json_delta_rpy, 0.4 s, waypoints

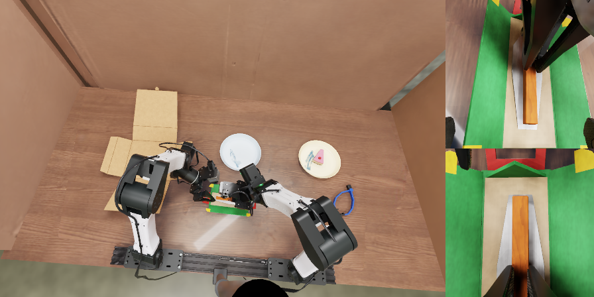R 239 -7 25, 2 52 -85, 100 -4 0, 11. L 263 65 44, -25 -76 -60, -94 3 35, 91. Camera 17 28 932, 44 2 -90, 8 -100 2

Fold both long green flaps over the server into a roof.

{"right": {"position": {"x": -2.1, "y": -1.8, "z": -2.9}, "rotation": {"roll": -0.6, "pitch": 0.3, "yaw": -0.1}, "grip": 0.00}, "left": {"position": {"x": -39.1, "y": 1.1, "z": 4.5}, "rotation": {"roll": 0.5, "pitch": 1.6, "yaw": 0.0}, "grip": 0.98}}
